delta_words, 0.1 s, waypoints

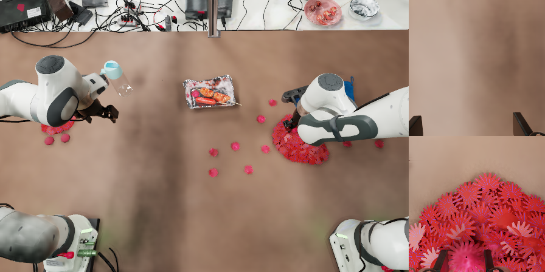R 345 1005 421, -1 100 0, 96 0 29, 37. L -404 888 410, 0 100 0, 100 0 -1, 87. Camera 1070, -2 93 36, 100 2 0

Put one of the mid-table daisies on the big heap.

R right 0 tipaway 0 open 17 L right 0 tipaway 0 open 1
